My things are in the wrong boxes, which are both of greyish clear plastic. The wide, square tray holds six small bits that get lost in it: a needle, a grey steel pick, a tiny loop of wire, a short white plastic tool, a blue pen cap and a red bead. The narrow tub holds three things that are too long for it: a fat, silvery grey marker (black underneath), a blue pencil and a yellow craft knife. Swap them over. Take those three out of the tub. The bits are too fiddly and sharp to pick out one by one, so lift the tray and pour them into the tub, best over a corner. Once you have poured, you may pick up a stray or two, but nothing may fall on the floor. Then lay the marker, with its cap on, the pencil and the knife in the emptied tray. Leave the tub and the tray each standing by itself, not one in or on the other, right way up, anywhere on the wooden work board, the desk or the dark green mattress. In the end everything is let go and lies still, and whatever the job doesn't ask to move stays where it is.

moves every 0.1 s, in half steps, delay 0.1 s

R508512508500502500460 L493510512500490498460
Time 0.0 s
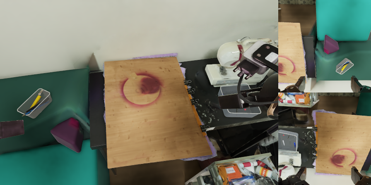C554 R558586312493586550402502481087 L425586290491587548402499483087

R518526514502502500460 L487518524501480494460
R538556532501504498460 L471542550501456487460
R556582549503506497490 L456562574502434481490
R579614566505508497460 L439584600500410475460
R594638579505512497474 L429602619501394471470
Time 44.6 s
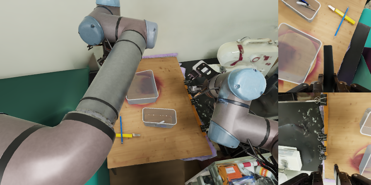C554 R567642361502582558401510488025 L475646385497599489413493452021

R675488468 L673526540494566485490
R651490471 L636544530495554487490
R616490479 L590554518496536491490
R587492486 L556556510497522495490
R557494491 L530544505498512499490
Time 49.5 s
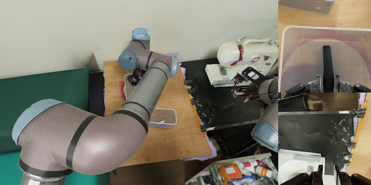C554 R598640356501582558401510488025 L502685391501599486401499486029

L500410500
L498366500
L480350459504500499500
L462348416
L442384364506500501500
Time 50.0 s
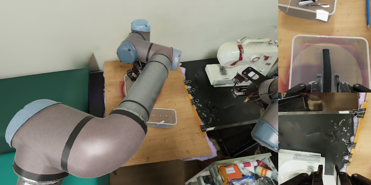C554 R598640356501582558401510488025 L502673389502599486401500486028

L424422323506500501500
L414454296509502502500
L408476281509502502500
L409488283509502502500
L410494289508502500500
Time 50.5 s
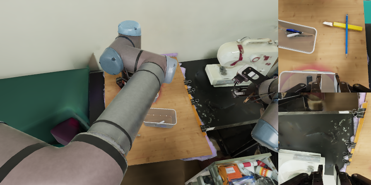C554 R598640356501582558401510488025 L491661364501599488401500487028

L424512323508500500500
L437528352506500501500
L456538399
L473542436
L486532466
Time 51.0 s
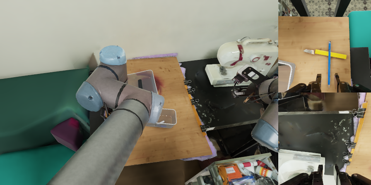C554 R598640356501582558401510488025 L480664339501600491401499487028

L492520485
L497508495
hold
hold
hold
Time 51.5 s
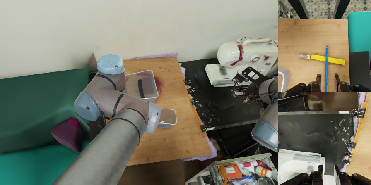C554 R598640356501582558401510488025 L479668335500600492401499487028

L500496502
hold
hold
hold
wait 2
L500518500500500500489
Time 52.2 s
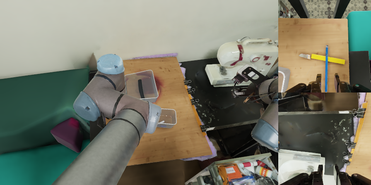C554 R598640356501582558401510488025 L479667336501600492401500487028

L500536502500502500489
L499566504500502500489
L499596504
L499600502
L498598500
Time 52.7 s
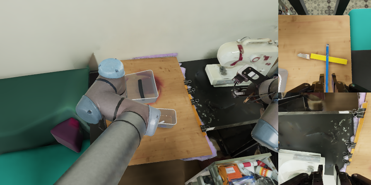C554 R598640356501582558401510488025 L479673336501600493401500488017

L500580498
L500566498
L500544498
L500530498
L500518498
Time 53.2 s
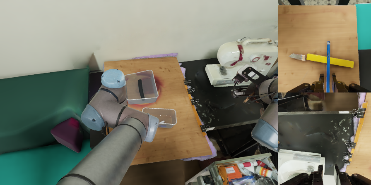C554 R598640356501582558401510488025 L479684336501600493401500488017

L500510498
L498508499
L498506499
L498504499
hold
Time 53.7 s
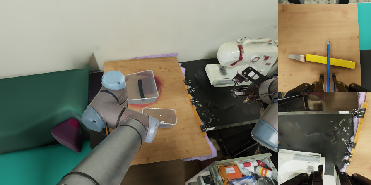C554 R598640356501582558401510488025 L479686336501600493401500488017

hold
hold
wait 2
L500500500500502500483
L502498500500502500483
L502498500500502500483
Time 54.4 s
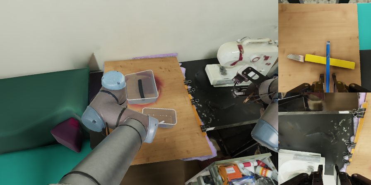C554 R598640356501582558401510488025 L479686336500600492401500488017

hold
L502498500500500500495
L502498501502500500495
L502498501502500500495
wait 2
L500480500
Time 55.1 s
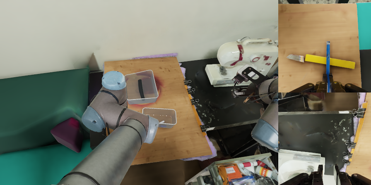C554 R598640356501582558401510488025 L479686336500600493401500489005

L498462500
L498418499
L498378500
L515348527
L529332555
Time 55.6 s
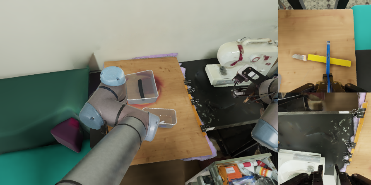C554 R598640356501582558401510488025 L479678336501600493401500489005

L557368604502498500495
L581408646504498501495
L598452676506498501495
L609482696506498501495
L616498707508498500495
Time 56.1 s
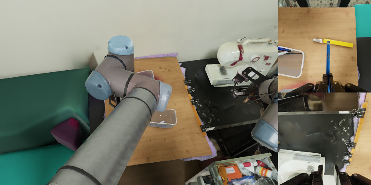C554 R598640356501582558401510488025 L488660352501600495401500488005

L619506711508498500495
L612536698506498501495
L602564682507498503495
L574602633
L549632589
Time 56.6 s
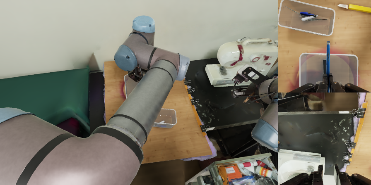C554 R598640356501582558401510488025 L505662382500600499401500487005

L528638551
L515632527
L507608513
L501586504
L500558500
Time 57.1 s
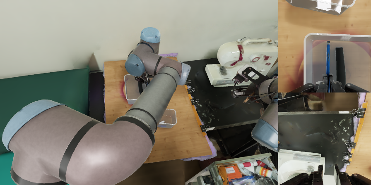C554 R598640356501582558401510488025 L510680391500600501401500487005

L498538499
L498524499
L498516499
L498510499
L498508499
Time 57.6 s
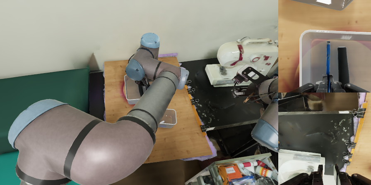C554 R598640356501582558401510488025 L510685391500600501401500487005

L498506499
L498506500
L500504500
hold
hold
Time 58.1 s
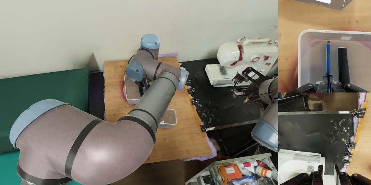C554 R598640356501582558401510488025 L510686391499600500401499487005

hold
L500496502
L500496502
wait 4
L500498500500500500514
L500498500500500500509
L500498500500500500509
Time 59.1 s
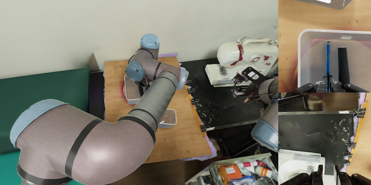C554 R598640356501582558401510488025 L510686391499600500401499486005

L500498500500500500509
L500480500
L500462500
L500418498
L500380498
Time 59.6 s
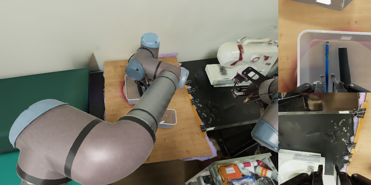C554 R598640356501582558401510488025 L510684391499600500401499486014

L484362458500474500500
L467358421500450500500
L448392372500420498500
L433430335500400498500
L424462312500386498500
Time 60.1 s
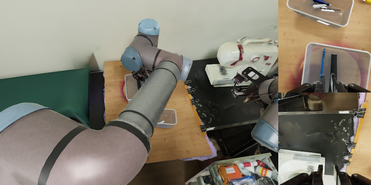C554 R598640356501582558401510488025 L506665384500600500405500470014

L419484299500378500500
L417496291500374500500
L416500287500370500500
L418504295500374500500
L421504303500380500500
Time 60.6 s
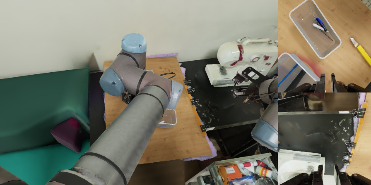C554 R598640356501582558401510488025 L494662354500600500441500419014

L432516329500396500500
L441526353500412500500
L460536396500438500500
L474544432500460500500
L485536460500478500500
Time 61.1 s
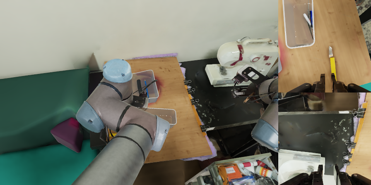C554 R598640356501582558401510488025 L485664331500600500488500401014

L493526479500488500500
L497516488
L499510494
L499506496
L500504498
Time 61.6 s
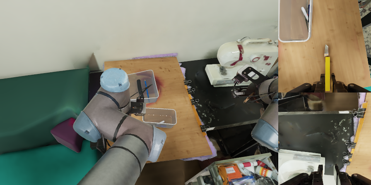C554 R598640356501582558401510488025 L483667327500600500495500400014

hold
hold
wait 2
L502518500500500500513
L502536500500500500513
L502568500500500500513
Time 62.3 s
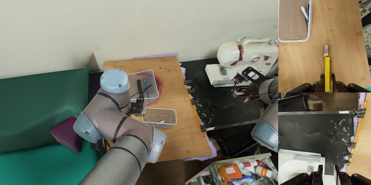C554 R598640356501582558401510488025 L483668327500600500496500400014

L503594497500498500513
L503598497
L501594498
L501578498
L500562500
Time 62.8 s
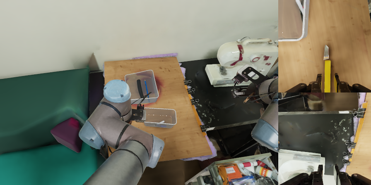C554 R598640356501582558401510488025 L484680327500600501496501400027

L500542500
L500526500
L500516500
L500508500
L500504500
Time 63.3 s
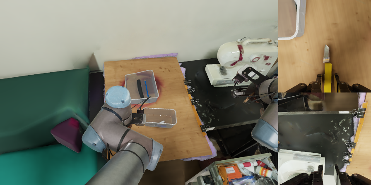C554 R598640356501582558401510488025 L484686327500600501497501400027

hold
hold
hold
hold
L500498500500500500473
L500496500500500500473
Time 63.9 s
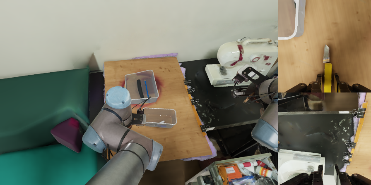C554 R598640356501582558401510488025 L484687326500600500497500400027

L500496500500500500473
hold
L500478502500500500486
L500462502500500500487
L500420502500500500487
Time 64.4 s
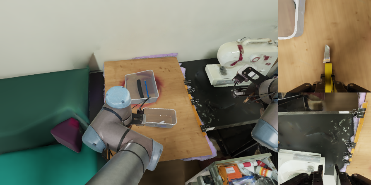C554 R598640356501582558401510488025 L484686326500600500497500400013

L500384502
L503352524500516500490
L508330543500530500490
L514364589500560500490
L520404629500584500490
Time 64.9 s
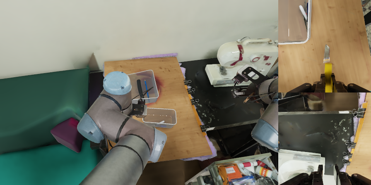C554 R598640356501582558401510488025 L484669329500600500491500400013

L522446659500604500490
L527478679500616500490
L527494689500622500490
L529502695498626500490
L529508697498628500490
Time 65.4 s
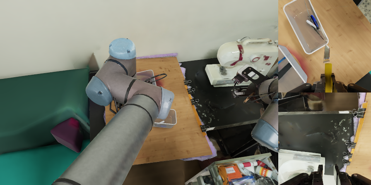C554 R598640356501582558401510488025 L488659352500600500443500418013

L530510698498628500490
L526538685500620500490
L523564671500610500490
L517602625500582500490
L509632584500554500490
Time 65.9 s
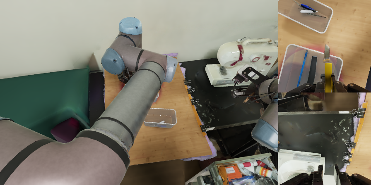C554 R598640356501582558401510488025 L493662380500600500405500468013

L505636548500532500490
L502630524500516500490
L501606512500508500490
L499588502
L498560500
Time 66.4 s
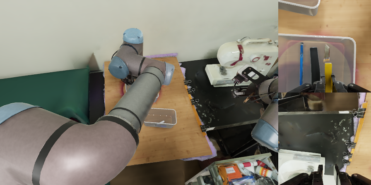C554 R598640356501582558401510488025 L494679388500600501401500486013

L498540499
L498526499
L498518499
L498514499
L498510499
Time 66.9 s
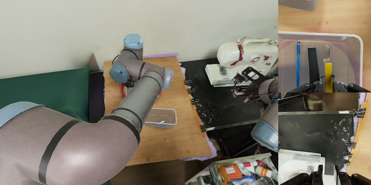C554 R598640356501582558401510488025 L494684389500600501401500486013

L498508499
L498506499
L498504500
hold
hold
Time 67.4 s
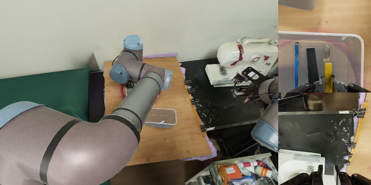C554 R598640356501582558401510488025 L494686388500600500401500487013

hold
hold
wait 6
L500498498500500500514
L500498498500500500506
L500498498500500500506
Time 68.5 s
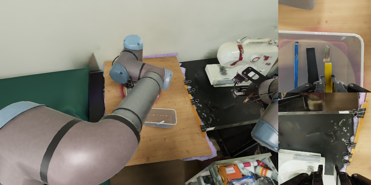C554 R598640356501582558401510488025 L494686389500600500401500487013

L500498498500500500506
L500484498
L500470500
L500434500
L500402502
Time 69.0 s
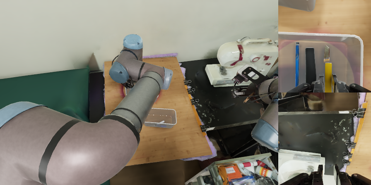C554 R598640356501582558401510488025 L494684388500600500401500487019

L500362502
L500334502
L500326502
L500326500
L500346500
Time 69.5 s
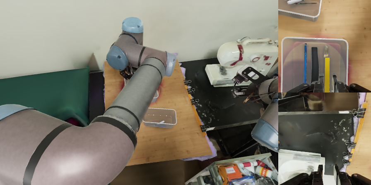C554 R598640356501582558401510488025 L494667388500600500401500487019

L500366500
L500398500
L500422500
L500450502
L500470502
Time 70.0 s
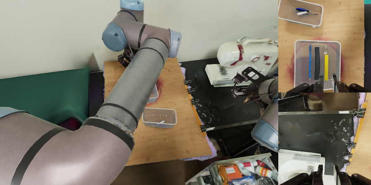C554 R598640356501582558401510488025 L494646388500600500401500487019

L500484502
L500490502
L502494501
L502496501
hold
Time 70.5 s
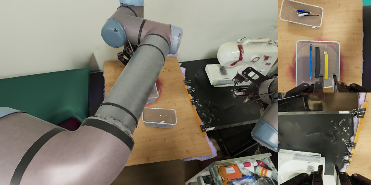C554 R598640356501582558401510488025 L494643388500600500401500487019

hold
hold
hold
hold
hold
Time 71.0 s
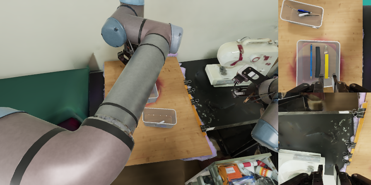C554 R598640356501582558401510488025 L494643389500600500401500487019

hold
hold
hold
hold
hold
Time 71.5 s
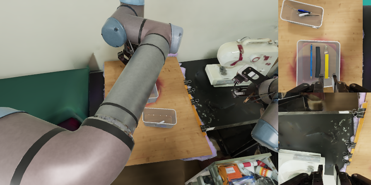C554 R598640356501582558401510488025 L494643389500600500401500487019

hold
hold
hold
hold
hold
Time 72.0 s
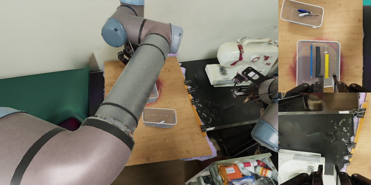C554 R598640356501582558401510488025 L494643389500600500401500487019

done
